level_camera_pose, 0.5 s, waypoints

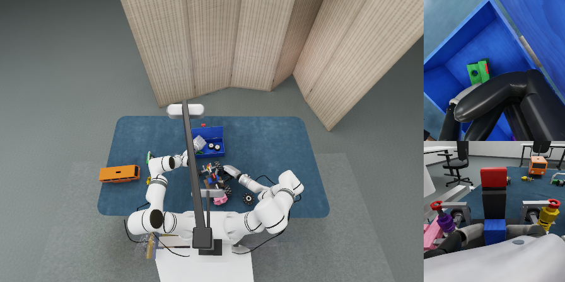R 21 1206 395, -88 32 -35, -37 0 93, 29, tips -2 93 126, -16 119 151, -14 79 81, -30 80 71, -46 83 61. L -111 1262 620, -11 99 -8, 53 13 84, 31, tips 0 90 125, 20 120 148, 18 80 81, 34 81 71, 54 79 71. Camera 1288, -1 88 48, 100 1 0
R505801349412532465463500593029t500500500i500500500m500500500r500500500l500500500 L472815405489599492553513584031t500500500i500500500m500500500r500500500l500500500

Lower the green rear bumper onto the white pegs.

R505801349412532465463500593000i500499500 L477816406489599493559512580048t501497503i500504501
